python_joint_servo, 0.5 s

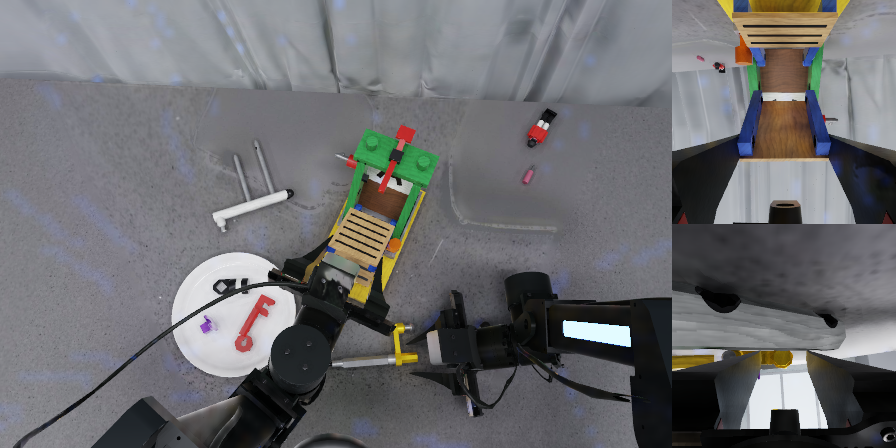R joints -3 129 51 -21 -56 -99, 265 -120 15, -8 83 -55, -100 -5 7, 40. L joints -40 122 40 69 -14 -2, 396 -27 134, 87 -42 -26, 44 90 0, 70. Camera 235 0 768, 31 -1 -95, -2 -100 0
right.servo_j([-0.045, 2.257, 0.884, -0.367, -0.984, -1.735])
right.gripper.move(0.040)
left.servo_j([-0.695, 2.134, 0.698, 1.202, -0.237, -0.040])
left.gripper.move(0.070)

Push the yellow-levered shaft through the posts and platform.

right.servo_j([-0.029, 2.262, 0.873, -0.323, -0.987, -1.701])
left.gripper.move(0.029)
